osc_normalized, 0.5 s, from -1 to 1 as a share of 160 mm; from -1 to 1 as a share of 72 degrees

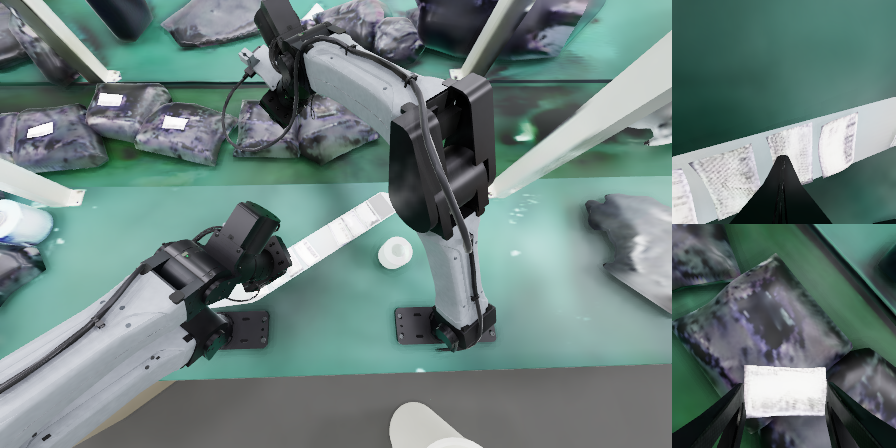R 473 107 87, 38 38 -84, 78 -62 7, 57. L 132 102 15, 16 -30 -94, 44 -83 35, 0. Camera 50 1 549, 30 -2 -95, -2 -100 2

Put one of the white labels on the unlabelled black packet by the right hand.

[0.103, 0.062, -0.266, -0.005, 0.017, -0.112, -0.08, 0.000, 0.000, 0.000, 0.000, 0.000, 0.000, 1.00]
